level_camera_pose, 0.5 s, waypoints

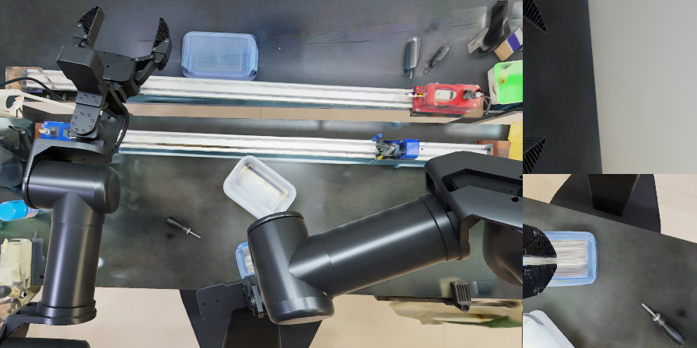R -3 787 -170, -12 99 -3, -23 0 97, 7. L -237 683 300, 17 28 95, 98 2 -18, 105. Camera 861, -1 100 1, 100 1 0
R499697208488599497477500597007 L441671325517528595598502482105

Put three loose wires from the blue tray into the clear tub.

R499694220488599502509499600006
